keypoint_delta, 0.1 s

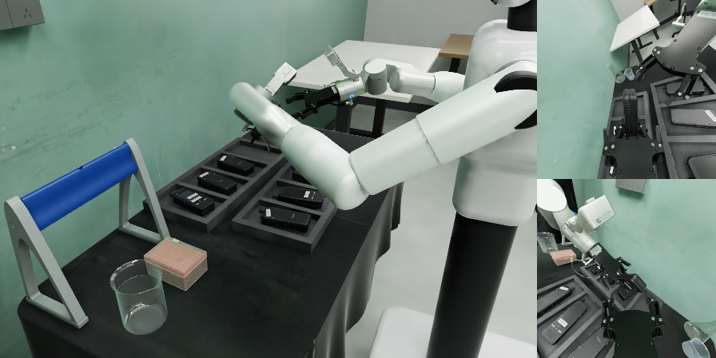R 70 419 1148, -95 30 -10, -19 -28 94, 70. L -19 458 1123, 7 53 85, 84 43 -34, 27. Camera 650, 0 50 87, 100 0 0

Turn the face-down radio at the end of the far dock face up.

R500500502511540520490463479 L501497501494491506511509495
